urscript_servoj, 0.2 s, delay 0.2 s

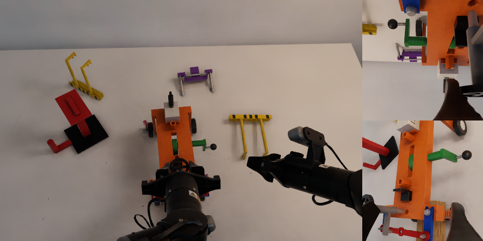R joints 4 70 -40 69 42 -37, 304 -144 184, 52 61 -59, 11 -74 -67, 26. L joints -71 94 -70 58 62 85, 293 21 192, 77 3 -64, -4 100 -1, 39. Camera 15 26 813, 54 -2 -84, -3 -100 0
servoj([0.0693, 1.2241, -0.7024, 1.1973, 0.7248, -0.6383]) # right
rq_move(188) # right
servoj([-1.2351, 1.6446, -1.2166, 1.0069, 1.0740, 1.4797]) # left
rq_move(155) # left

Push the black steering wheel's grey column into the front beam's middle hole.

servoj([0.0693, 1.2241, -0.7024, 1.1973, 0.7238, -0.6418]) # right
rq_move(187) # right
servoj([-1.2372, 1.6523, -1.2184, 1.0082, 1.0860, 1.4754]) # left
rq_move(255) # left
